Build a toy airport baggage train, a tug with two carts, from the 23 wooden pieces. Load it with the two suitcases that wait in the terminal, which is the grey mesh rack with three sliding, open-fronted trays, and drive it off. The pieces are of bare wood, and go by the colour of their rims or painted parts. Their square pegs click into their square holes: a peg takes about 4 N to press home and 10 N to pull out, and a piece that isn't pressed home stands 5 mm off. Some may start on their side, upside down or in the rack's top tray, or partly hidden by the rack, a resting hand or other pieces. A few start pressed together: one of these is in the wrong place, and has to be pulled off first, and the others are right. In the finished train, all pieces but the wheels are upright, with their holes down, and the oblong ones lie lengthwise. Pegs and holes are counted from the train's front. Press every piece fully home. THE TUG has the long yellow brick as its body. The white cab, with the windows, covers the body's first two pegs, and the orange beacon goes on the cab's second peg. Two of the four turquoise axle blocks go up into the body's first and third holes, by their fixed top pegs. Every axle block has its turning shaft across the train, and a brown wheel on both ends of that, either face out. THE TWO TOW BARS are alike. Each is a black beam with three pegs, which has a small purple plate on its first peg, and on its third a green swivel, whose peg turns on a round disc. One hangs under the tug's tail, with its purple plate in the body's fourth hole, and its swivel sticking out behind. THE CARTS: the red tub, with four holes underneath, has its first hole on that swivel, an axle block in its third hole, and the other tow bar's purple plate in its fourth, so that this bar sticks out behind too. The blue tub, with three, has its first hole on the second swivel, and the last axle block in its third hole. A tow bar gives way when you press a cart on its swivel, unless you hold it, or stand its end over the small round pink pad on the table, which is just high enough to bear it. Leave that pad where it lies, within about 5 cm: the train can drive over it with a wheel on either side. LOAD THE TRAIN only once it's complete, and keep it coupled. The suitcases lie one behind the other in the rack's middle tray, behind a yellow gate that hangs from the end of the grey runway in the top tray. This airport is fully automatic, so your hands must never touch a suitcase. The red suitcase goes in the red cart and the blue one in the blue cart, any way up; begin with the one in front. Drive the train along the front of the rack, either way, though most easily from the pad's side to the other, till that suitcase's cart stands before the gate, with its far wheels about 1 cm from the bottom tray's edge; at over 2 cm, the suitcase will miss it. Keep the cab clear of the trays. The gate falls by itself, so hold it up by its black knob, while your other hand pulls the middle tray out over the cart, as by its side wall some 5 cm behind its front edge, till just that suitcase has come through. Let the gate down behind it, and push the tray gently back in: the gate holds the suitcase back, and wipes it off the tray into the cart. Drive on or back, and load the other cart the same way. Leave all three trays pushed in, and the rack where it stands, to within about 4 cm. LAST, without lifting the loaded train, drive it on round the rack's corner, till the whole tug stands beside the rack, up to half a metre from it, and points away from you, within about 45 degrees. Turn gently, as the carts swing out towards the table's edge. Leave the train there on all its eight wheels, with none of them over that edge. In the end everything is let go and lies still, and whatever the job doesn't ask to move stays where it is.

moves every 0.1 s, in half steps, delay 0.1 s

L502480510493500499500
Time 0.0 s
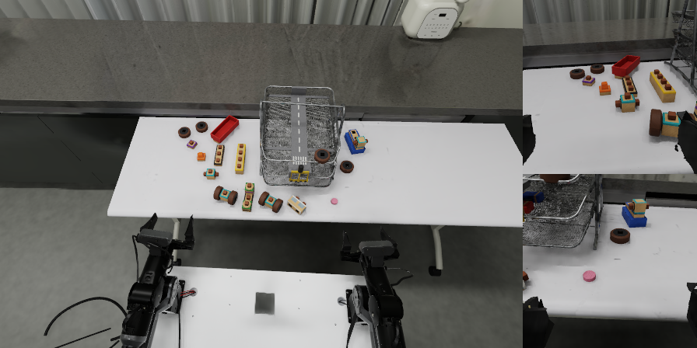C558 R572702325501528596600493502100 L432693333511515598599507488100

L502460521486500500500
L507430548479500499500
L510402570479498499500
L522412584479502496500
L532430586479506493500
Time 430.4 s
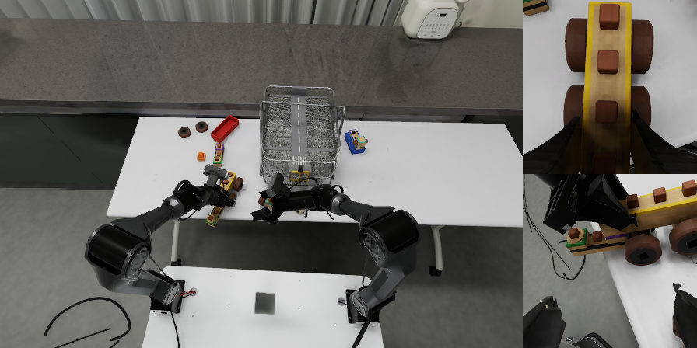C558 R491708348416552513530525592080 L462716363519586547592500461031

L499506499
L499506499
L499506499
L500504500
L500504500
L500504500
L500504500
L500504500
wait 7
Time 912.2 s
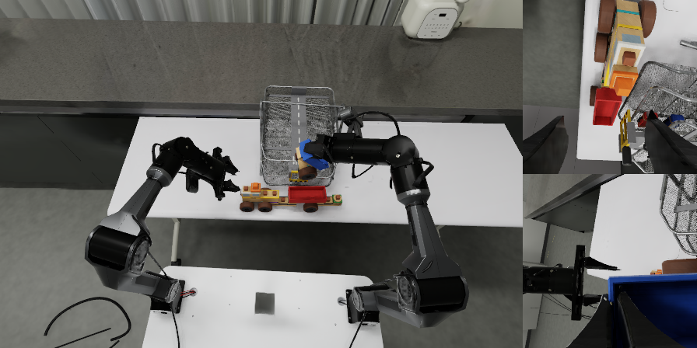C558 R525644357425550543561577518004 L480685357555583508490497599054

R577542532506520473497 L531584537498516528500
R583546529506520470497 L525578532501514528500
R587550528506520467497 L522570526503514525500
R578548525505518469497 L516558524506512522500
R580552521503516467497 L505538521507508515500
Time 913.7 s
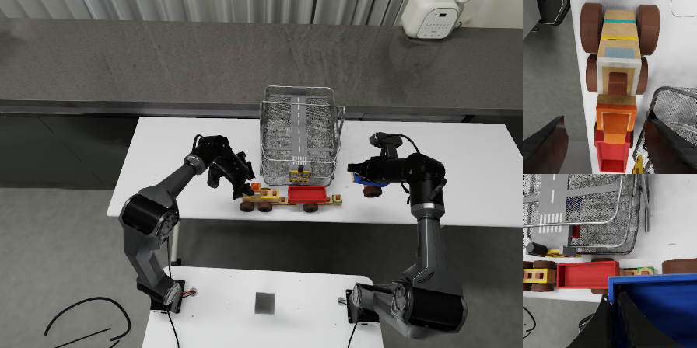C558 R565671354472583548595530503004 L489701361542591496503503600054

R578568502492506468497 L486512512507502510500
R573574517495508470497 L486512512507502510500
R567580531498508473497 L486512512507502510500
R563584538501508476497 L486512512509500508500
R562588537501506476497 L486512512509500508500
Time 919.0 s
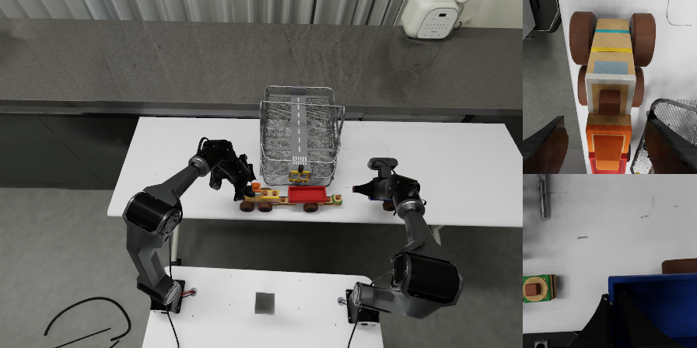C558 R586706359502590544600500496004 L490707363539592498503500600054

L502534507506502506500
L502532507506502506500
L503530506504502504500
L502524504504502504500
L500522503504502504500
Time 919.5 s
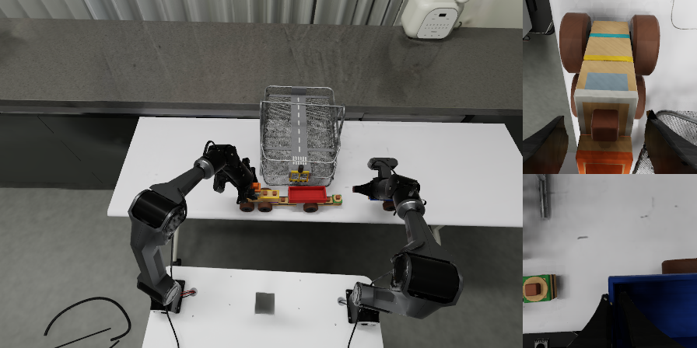C558 R586706359502590544600500496004 L492712363538593499502500600054

L500522503506502503500
L500524503506502503500
L499520504504502504500
L499514504504502504500
L496510504504502504500
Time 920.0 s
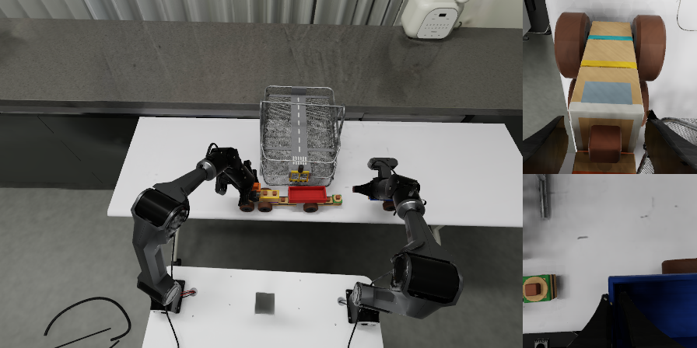C558 R586706359502590544600500496004 L493715363538593499502500600054

L496506504506502503500
L494506506506502503500
L494506506506502503500
L494506503506502503500
L493506504506502503500
L493506504504502504500
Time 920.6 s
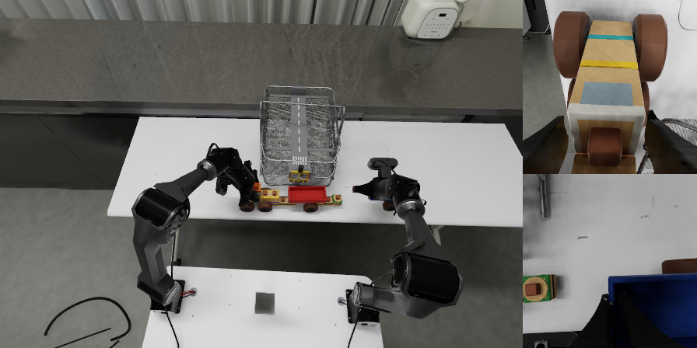C558 R586706359502590544600500496004 L493715363538593499502501600054

L493506504506504506500
L493506504506502506500
L493504504507504504500
L493504504507504504500
L493506504506504506500
L493506504504502504500
L493504504504502504500
L492504506506504506500
L492504506507504504500
L492504506507502504500
L492506506506502506500
L492506506504502504500
L493504504504504504500
L492504506506504506500
L492504506507502504500
L493504507507502504500
L492504506507504504500
L492504506506504506464
L492504506504502504464
L493504504504502504478
L492504506507504504487
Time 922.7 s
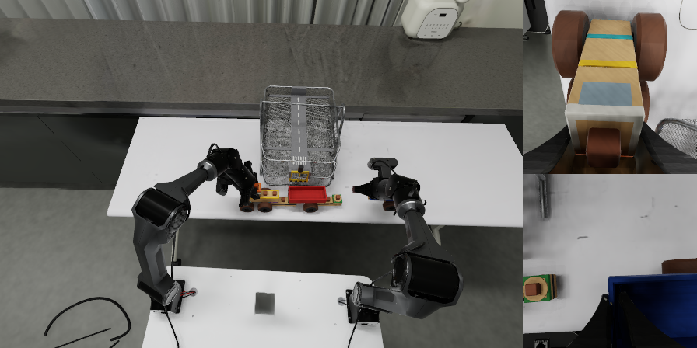C558 R586706359502590544600500496004 L493715363538593499502500600031

L492504506507504504487
L492504506506502506487
L493504504504502504490
L493504504504502504490
L493504504506504506490
L492504506507504504490
L492504506507502504490
L493504504504504504490
L493504504504502504490
L493504504504502504490
L492504506507502504490
L492504506507504504490
L493504504504504504490
L493504504504502504490
L493504504504502504490
L492504506507502504490
L492504506507504504490
L493504504504504504490
L493504504504502504490
L493504504504502504490
L492504506507502504490
L492504506507504504490
L493504504504504504490
L493504504504502504490
L493504504504502504490
L492504506507502504490
L492504506507502504490
R479500496 L493504504504504504490
R459502494499498501497 L493504504504504504490
R433502489 L493504504504502504490
R419500484499498501497 L492504506507502504490
R435498485 L492504506507502504490
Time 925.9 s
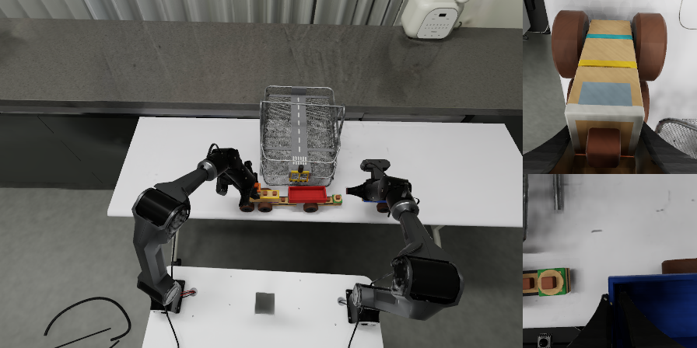C558 R579707358501590543600500498004 L493715363538592499502500600031

R443496484 L493504504504504504490
R450496483 L493504504504504504490
R453496483 L493504504504502504490
R460498484500500500497 L492504506507502504490
R471498487 L492504506507502504490
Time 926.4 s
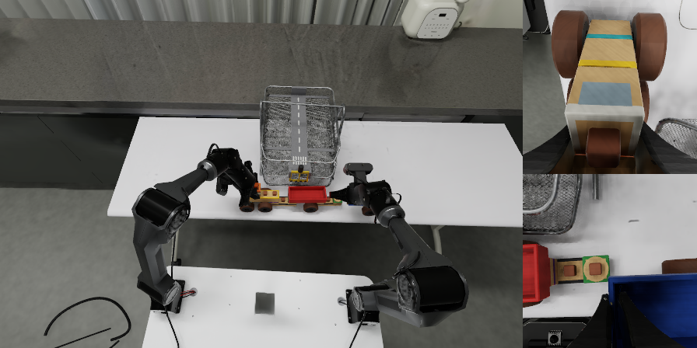C558 R567707355500590543600500499004 L493715363538592499502500600031

R480498486 L493504504504502504490
R483498486501500499497 L493504504504504504490
R484500488 L492504503504504504490
R486500489 L492504506507502504490
R484498490 L492504506507502504490
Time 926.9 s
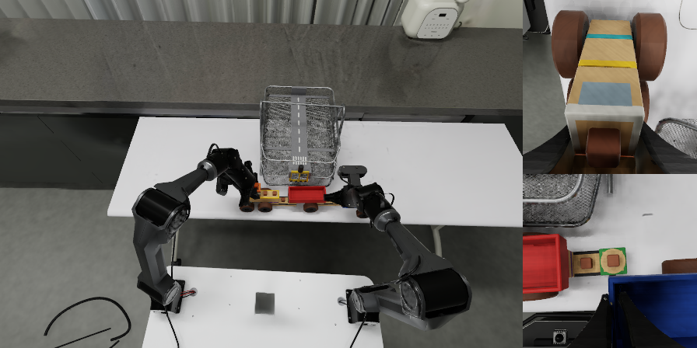C558 R563707353500590543600501498004 L493715363538592499502500600031

R486496492 L492504506504502504490
R490496493 L493504504504502504490
R497498494 L492504503504502504490
R501500493 L492504506507502504490
R503500494 L492504506506502506490
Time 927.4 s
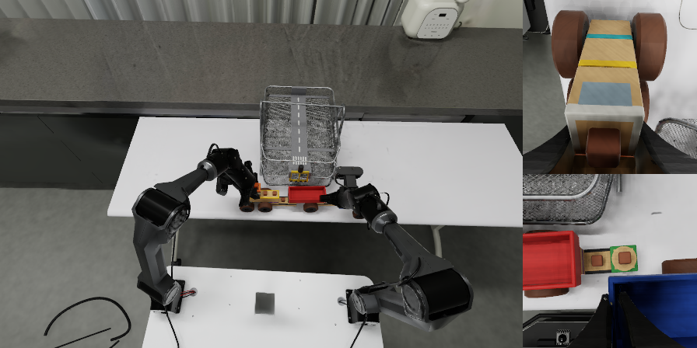C558 R560707353500590544600501498004 L493715363538592499502500600031

R503500494 L493504504504504504490
R501498496 L492504503504502504490
R501498496 L493504504506502506490
R503498497 L492504506507502504490
R503498497 L493504504504502504490
R503498497 L492504503504504504490
R503498497 L493504504504502504490
R503498497 L492504506507502504490
R501498496 L492504506507502504490
R501498496 L493504504504502504490
R501498496 L493504504504502504490
R503498497 L492504503504502504490
R503498497 L493504504506502506490
R504498496 L493504504506502506490
R503498497 L493504504504502504490
R501498496 L492504503504502504490
R501498496 L493504504504502504490
R503498497 L493504504504502504490
R503498497 L493504504506502506490
R503498497 L492504506506502506490
R501498496 L492504506504502504490
R501498496 L493504504504502504490
R503502508 L493504504506502506490
R503508520501498499497 L492504506507502504490
R504512537 L492504506506502503490
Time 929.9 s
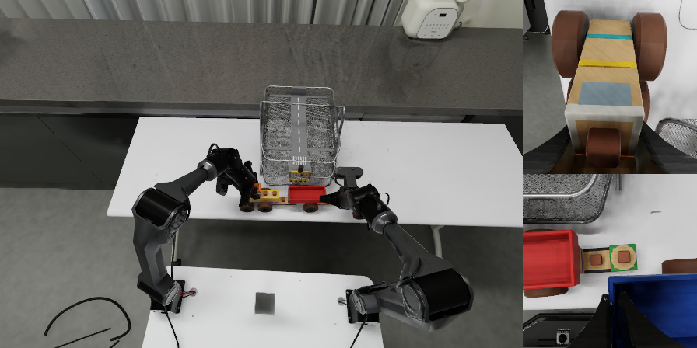C558 R560707353500590544600501498004 L493715363538592499502500600031

R504512548504496496497 L493504504504502504490
R501508548506496497497 L492504503504502504490
R501504542506496497497 L492504503504502504490
R504502534504496496497 L493504504506502506490
R504500528504496496497 L493504504504502504490
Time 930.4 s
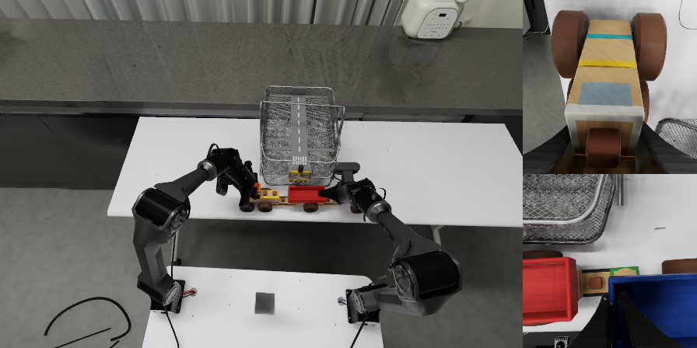C558 R560711360500590544600501499004 L493715363538592499502500600031

R503498523504496496497 L493504504504502504490
R503500517504496496497 L492504503504502504490
R503502514 L492504506506502506490
R503504511 L492504506506502506490
R503506508 L493504504504502504490
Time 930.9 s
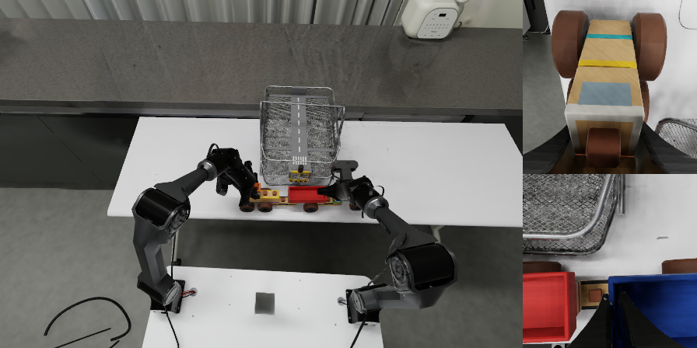C558 R560713362500589545600500500004 L493715363538592499502500600031

R504504504 L493504504504502504490
R504502501 L493504504504502504490
R504500501 L492504506507502504490
R504498501 L492504506507502504490
R504496501 L492504503504502504490
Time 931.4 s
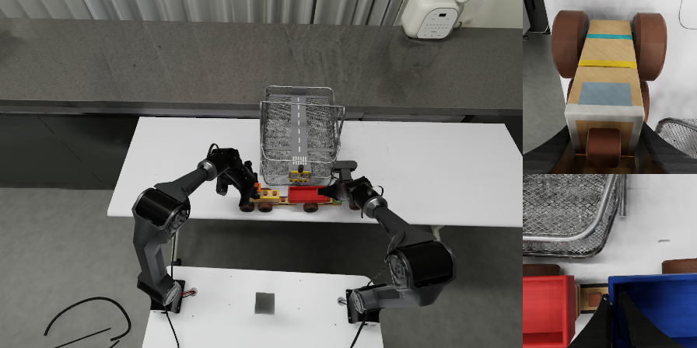C558 R560714363500589546600499501004 L493715363538592499502500600031

R504498501 L492504503504502504490
R504498501 L493504504504502504490
R504496501 L493504504504502504490
R504496501 L493504504506502506490
R504496501 L492504506506502506490
R504498501 L493504504504502504490
R504498501 L492504503504502504490
L493504504504502504490
L492504506506502506490
L493504504504502504490
L492504506504502504490
L492504506506502506490
L492504506507502504490
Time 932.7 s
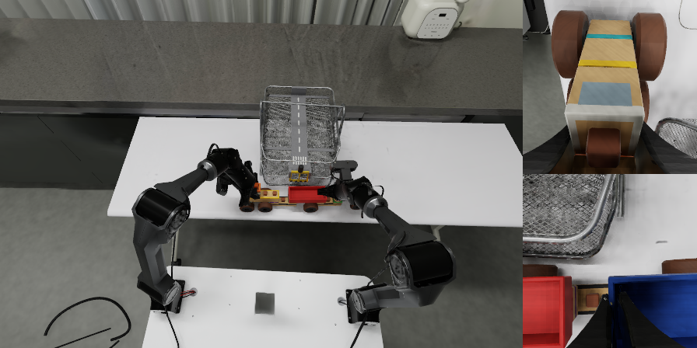C558 R561714363501589546600498502004 L493715363538592499502500600031

L492504506507502504490
L493504504504502504490
L492504503504502504490
L493504504504502504490
L493504504504502504490
L493504504504502504490
L492504506506502506490
R500502500499502501497 L492504506507502504490
R501504501 L493504504504502504490
R501506501 L492504503504502504490
R499508501 L492504503504502504490
R497510500 L493504504504502504490
R499510499 L493504504504502504490
R499510499 L493504504504502504490
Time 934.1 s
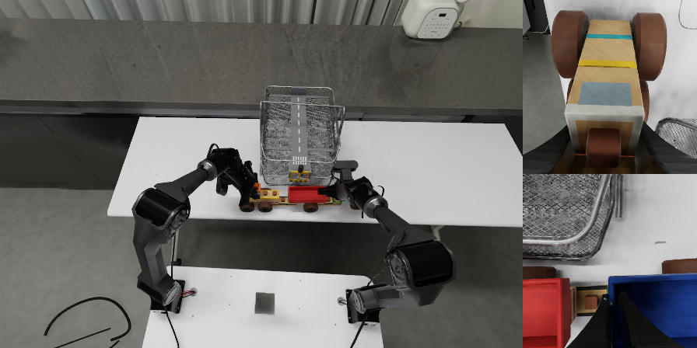C558 R561714363501589546600499501004 L493715363538592499502500600031

R499508499 L493504504504502504490
R500508500 L492504503504502504490
R500508500 L493504504504502504490
R499508501 L493504504504502504490
R497506500 L493504504
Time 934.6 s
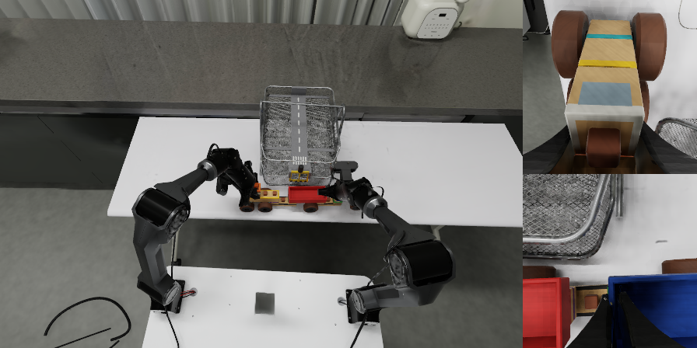C558 R561715363501589546600499501004 L493715363538593499503500600031

R499506499 L493504504
R499504499 L493504504
R499504499 L493504504
R499504499 L493504504
R499504499 L494504503
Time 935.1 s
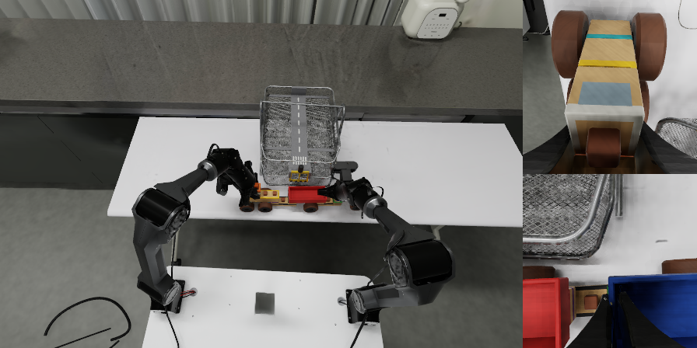C558 R561715363501589546600499500004 L493715363537593499503500600031

R497504500 L494504503
R497504500 L497504503
R497504500 L497504503
L497504503
L496504502
L497504503
L497502503
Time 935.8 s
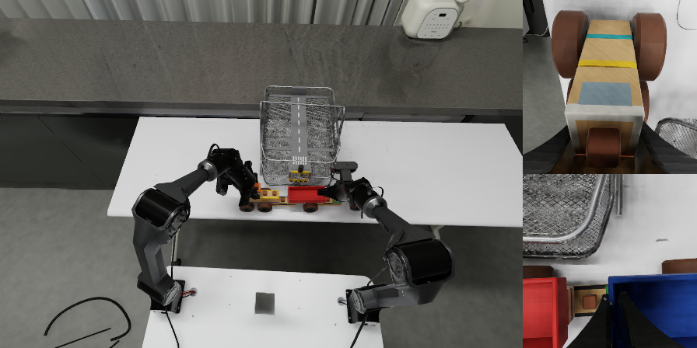C558 R561715363501589546600499500004 L493715363537593500503499600031

L497502503
L496504502
L497504503
L497504503
L497504503
L497502503
L497504503
L497504503
L497502503
L497504503
L497502503
R497498500500500503497 L497502503
R493498502 L497502503
R493498502 L497502503
R496498502 L497504503
R497498500 L497502503
R499498499 L497502503
R500498500 L499502501
R503500500 L499502501
hold
R500502500 L497502503
R500504500 L499502501
R500504500
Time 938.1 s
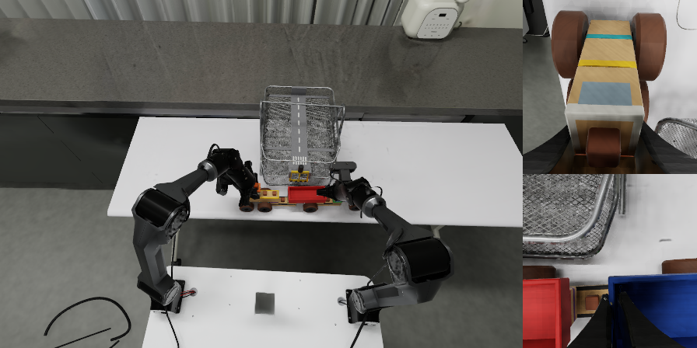C558 R560716364500589545600499501004 L493715363537593500503499600031

L499502501
L497502503
L497502503
hold
hold
hold
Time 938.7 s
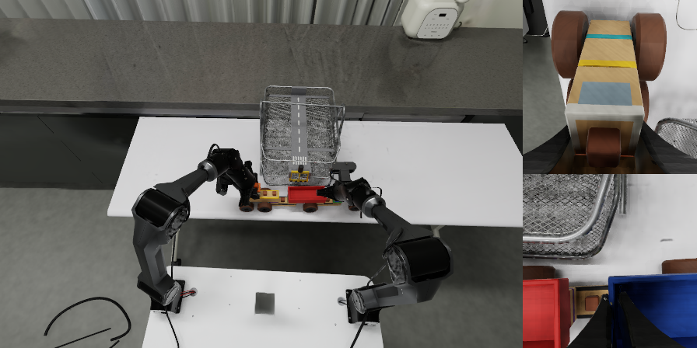C558 R560717364500589545600500501004 L493715363537593500503499600031

hold
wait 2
R500502500
R500504500
R500506500
R500508500
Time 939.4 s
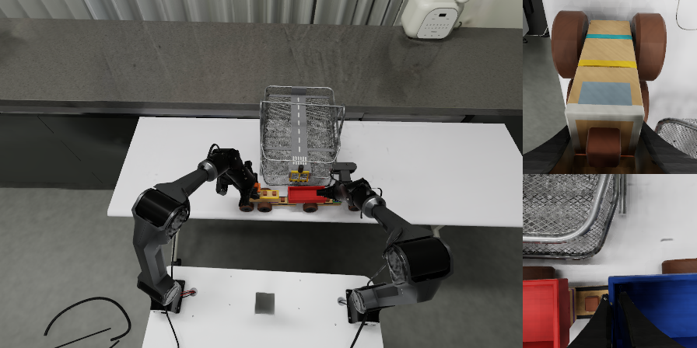C558 R560717364500589545600500500004 L493715363537593500503499600031

R502524486490502499497
R505540472483504498497
R508548463477504498497
R509556453473504496497
R510556452470504496497
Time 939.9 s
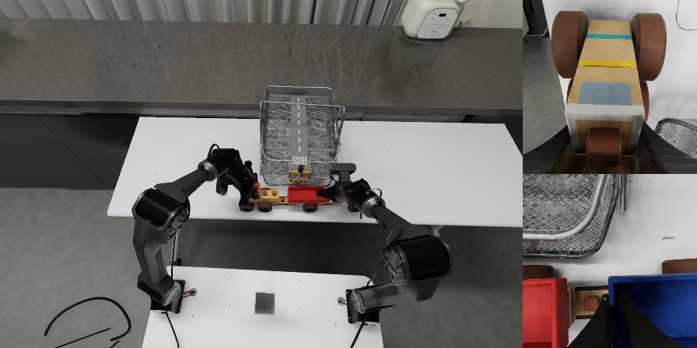C558 R560718363500589545600500500004 L493715363537593500503499600031

R510556449466504495497
R510554449469504492497
R510552452474508489497
R512552450479508493497
R514552450482508499497
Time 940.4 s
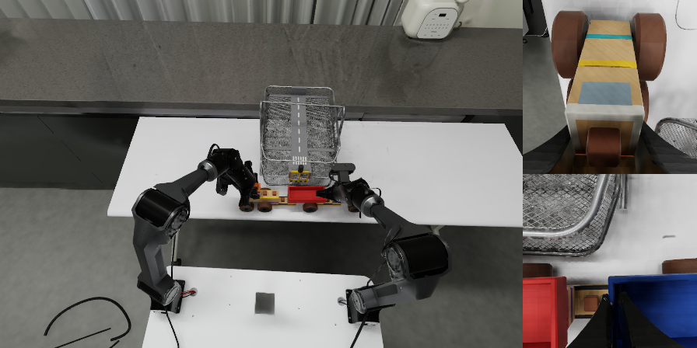C558 R560718363501590544600499500004 L493715363537593500503499600031

R512554450476504502497
R509554450470504505497
R505534469482504502497
R501514487491504497497
R500506494497504497497
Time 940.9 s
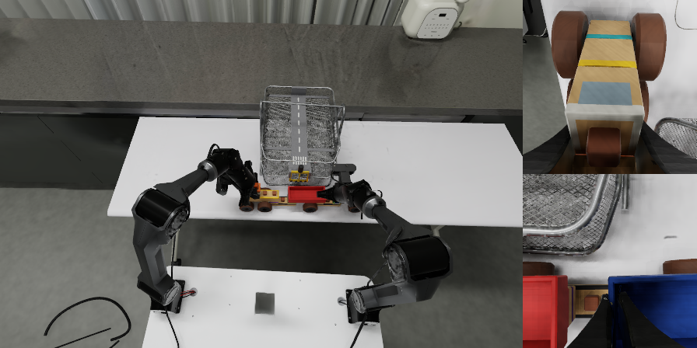C558 R560718363499589545600501502004 L493715363537593500503498600031

R500498503501504499497
hold
hold
hold
hold
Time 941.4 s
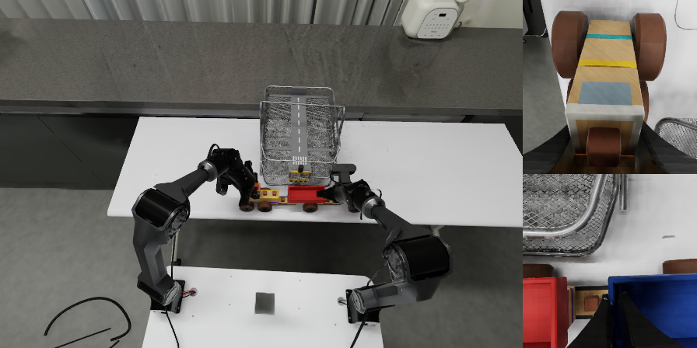C558 R561718363500589545600500500004 L493715363537593500503498600031

R500500500499500499514
R500500500499500499514
R500502500497500500510
hold
hold
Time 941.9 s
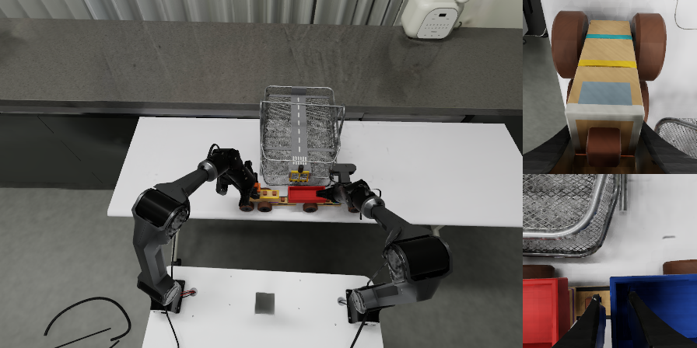C558 R560718363500589545600500500016 L493715363537593500503498600031

hold
hold
hold
hold
R500488492
R501476484
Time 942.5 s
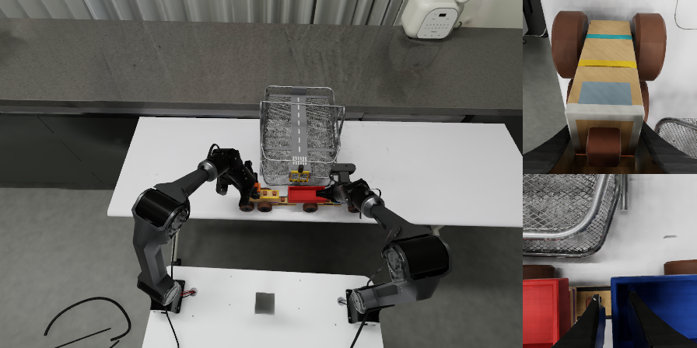C558 R560718363500590544600500500016 L493715363537593500503498600031

R501458479
R499444475
R499444469506498503500
R501450465509498505500
R502466460520496514500
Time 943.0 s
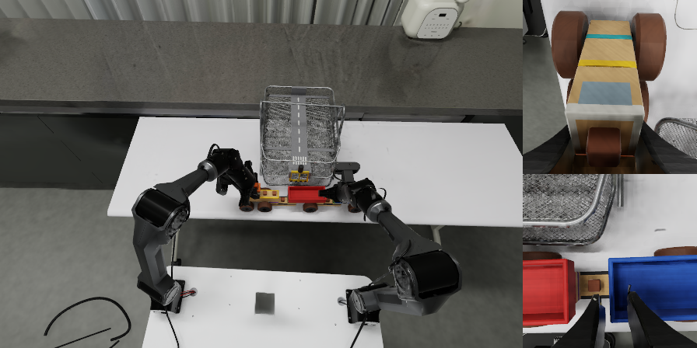C558 R560710359499589546600501500016 L493715363537593500503498600031

R502482455527496518500
R499490472537498519516
R496486493544498517516
R482478533547498514508
R470472563547496512500
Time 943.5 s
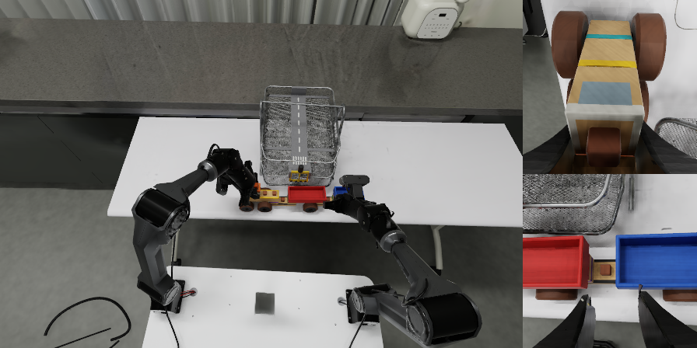C558 R559706352488578562599512505031 L493715363537593500503498600031

R473474563537498508500
R483480564535502501500 L492502500499500499490
R490484562534506499500 L486500500497500497490
R494484558534508496500 L483500500
R506482552531512494500 L476500502
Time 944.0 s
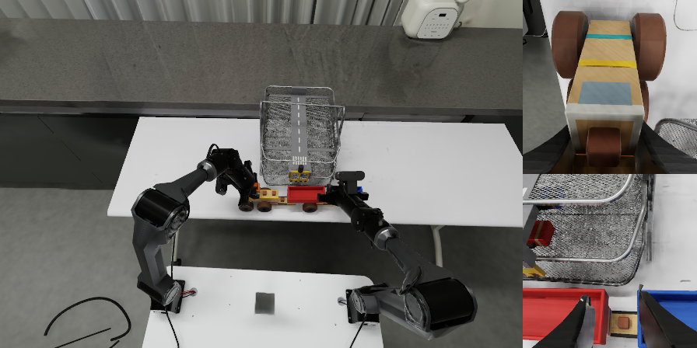C558 R555703363484561578599513510031 L492715363537593500504498600031

R517484543528516491500 L475502501496500499490
R521486536525516488500 L474502498
R521488531521514490500 L479502496494500497490
R518488525517512491500 L484502493494498497490
R517490519515512490500 L487502493494498497490
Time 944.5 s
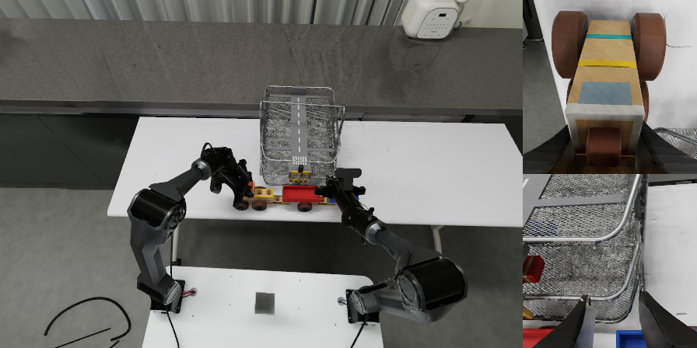C558 R556702371493551586600507504031 L488715364537593501504498600031

R519488518515512490500 L488502492494498497490
R522486518517512488500 L487502490493498499490
R523488516515512487500 L487502490493498499490
R519488512512510490500 L493502490493500499490
R514488508510506493500 L494502489493500499490
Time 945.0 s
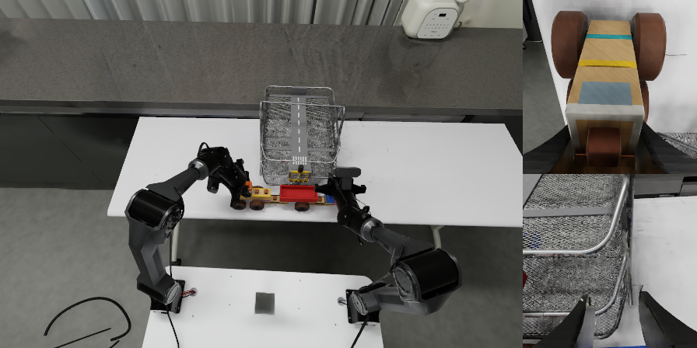C558 R558702373501546589600502498031 L486715365537593501504497600031

R509488505510504496500 L497502489494500497490
R507488504508502497500 L500502489494500497490
R507488504508502497500 L500502489494500497490
R507488504507502496500 L500502489494500497490
R504488504507502496500 L500502489494500497490
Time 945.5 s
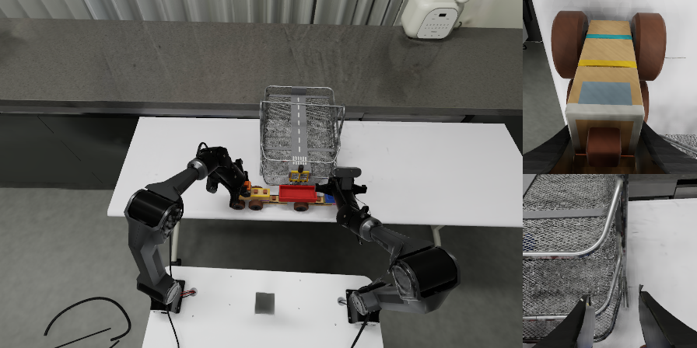C558 R559702374503546589600501497031 L485715365537593501504498600031

R504488504507500496500 L500502489493500499490
R506488506508502497500 L500502489493498499490
R504488504508502497500 L500502489493498499490
R504488504508500497500 L500502489493498499490
R504488504507500496500 L500502489493498499490
R504488504508502497500 L501502490493498499490
R504488504507502496500 L500502489493498499490
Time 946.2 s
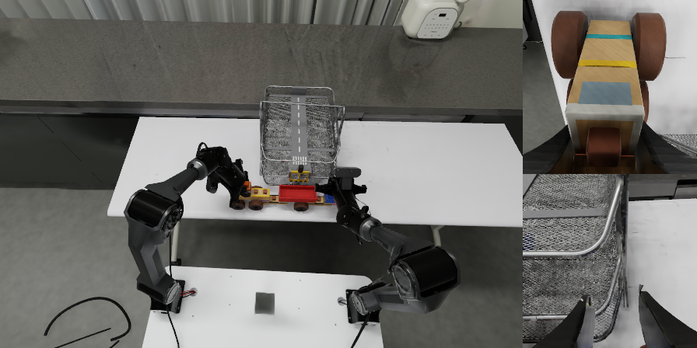C558 R559702374503546589600501497031 L485715365537593501504497600031

R504488504507502498500 L500502489493498499490
R507488504508502497500 L500502489493498499490
R507488504508502497500 L500502489493498499490
R504488504507502496500 L500502489493498499490
R504488504508502497500 L500502489493498499490
R506488506508502497500 L500502489493498499490
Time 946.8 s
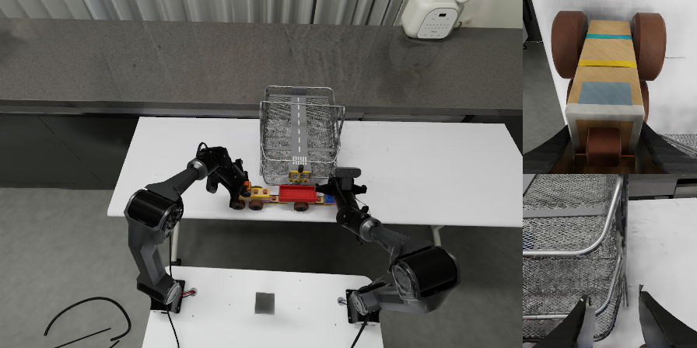C558 R559702373503546589600501497031 L485715365537593501504497600031

R506486506508502497500 L500502489493498499490
R506486506507500496500 L500502489493498499490
R506486506507500496500 L500502489493498499490
R504486504508500497500 L500502489493498499490
R504488504508500497500 L500502489493498499490
R504486504508502497500 L500502489493498499522
R506488506508502497500 L500502489493498499522
R507488504507502496500 L501500490493498496515
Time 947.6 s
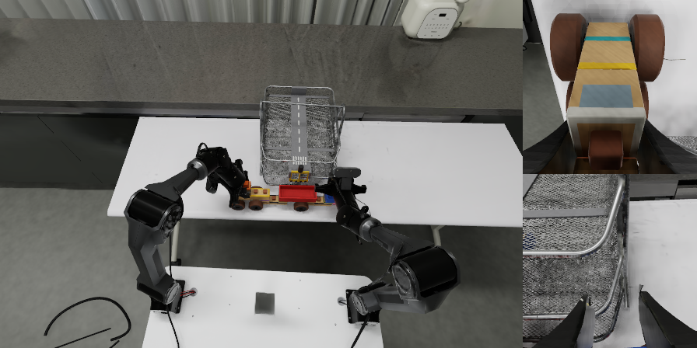C558 R559702374502546589600500497031 L484716364537593500505498600044

R507488504507502498500 L507494493496498496500
R507488504508502497500 L507492496496498496500
R507488504507502498500 L510492496496498496500
R507488504508502497500 L510490496497498494500
R507488504508502497500 L507476498497498494500
R507488504507502496500 L506464500497498494500
R506486506507502496500 L499446501497498494500
